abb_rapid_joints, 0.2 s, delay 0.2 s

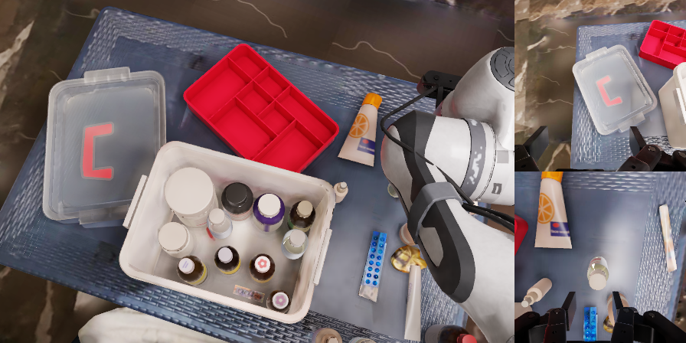R joints -5 23 12 -102 -6 125 4, 646 -287 174, 1 0 -100, 7 -100 0, 43. L joints 4 -65 6 -161 2 126 9, 351 401 397, 50 -1 -86, -3 -100 -1, 88. Camera 297 -89 999, 29 9 -95, 31 -95 0
T_ROB_R: MoveAbsJ [-5.2,23.2,12.0,-102.3,-5.7,125.1,4.1], vmax, fine, tool0;
T_ROB_R: g_MoveTo 43.4;
T_ROB_L: MoveAbsJ [4.0,-64.9,6.4,-161.1,1.8,126.1,8.6], vmax, fine, tool0;
T_ROB_L: g_MoveTo 88.4;

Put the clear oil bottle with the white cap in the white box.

T_ROB_R: MoveAbsJ [-5.7,24.6,12.2,-101.2,-5.7,124.8,2.8], vmax, fine, tool0;
T_ROB_R: g_MoveTo 43.7;
